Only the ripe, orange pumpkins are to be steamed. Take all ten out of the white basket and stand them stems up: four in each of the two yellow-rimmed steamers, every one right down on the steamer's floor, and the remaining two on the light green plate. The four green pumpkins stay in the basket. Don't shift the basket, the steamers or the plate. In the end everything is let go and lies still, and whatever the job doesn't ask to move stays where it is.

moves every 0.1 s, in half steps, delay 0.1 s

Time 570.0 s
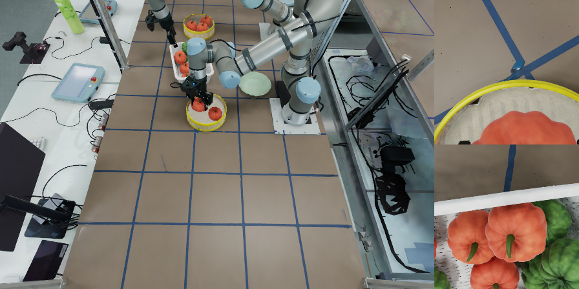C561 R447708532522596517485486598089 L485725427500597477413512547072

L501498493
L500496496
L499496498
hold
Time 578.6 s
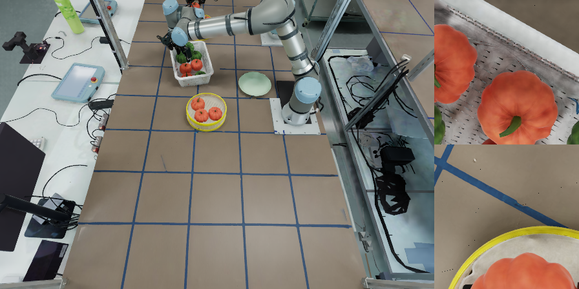C561 R464728644471596502584524549070 L457735524507600504432502573089

R501596502 L506608498
R501588502 L504590498
R501580502 L504576498
R500564500 L502558499
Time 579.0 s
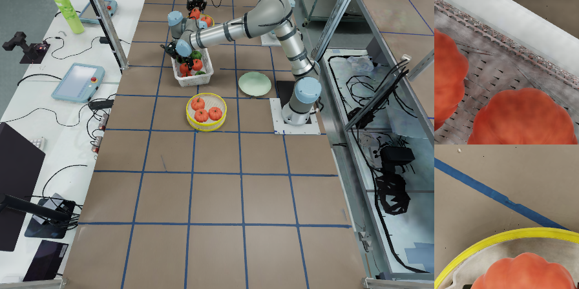C561 R464739644471596502584524549070 L458748524505600503431502572089

R502548499 L502542499
R502532499 L502528499
R502520499 L502516499
R500512500500498500519 L502510499500500500460
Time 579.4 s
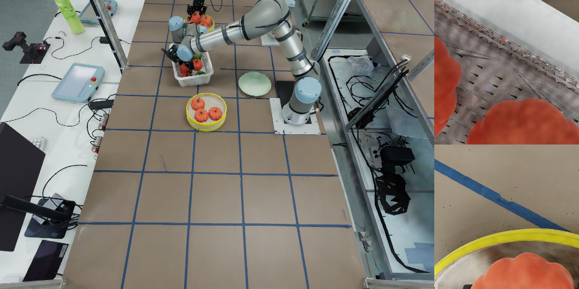C561 R464744644471596502584524549070 L458753524505600503431502572089

R500508500500498500519 L499506498500500500460
R500506500500498500519 L499504498500500500460
R501502502500498500519
R501500502500500500515 L499502498500500500466
